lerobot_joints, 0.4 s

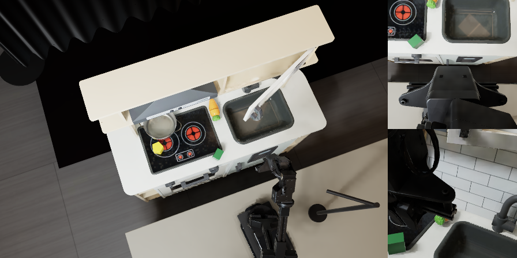R joints -26 -36 4 8 97 -20, 160 -52 286, 44 -5 -90, -6 -100 3, 2. Camera 65 238 1425, 24 -10 -97, -41 -91 0
{"j1.pos": -25.6, "j2.pos": -35.9, "j3.pos": 3.7, "j4.pos": 8.4, "j5.pos": 97.2, "j6.pos": -19.7, "grip.pos": 3}

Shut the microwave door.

{"j1.pos": -33.6, "j2.pos": -28.8, "j3.pos": -9.9, "j4.pos": 19.5, "j5.pos": 88.1, "j6.pos": -22.1, "grip.pos": 2}
